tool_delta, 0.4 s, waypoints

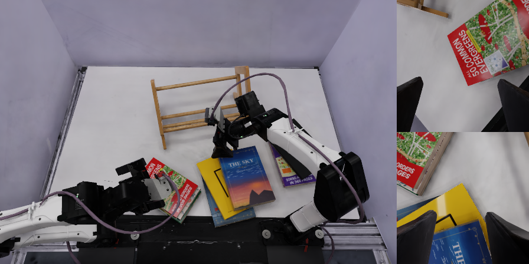R 59 804 420, -78 62 0, 10 11 99, 62. L -161 769 284, 39 64 66, 42 52 -74, 91. Camera 953, 0 86 51, 100 0 0

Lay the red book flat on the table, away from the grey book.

R521482556535497464489 L485527504498497536500
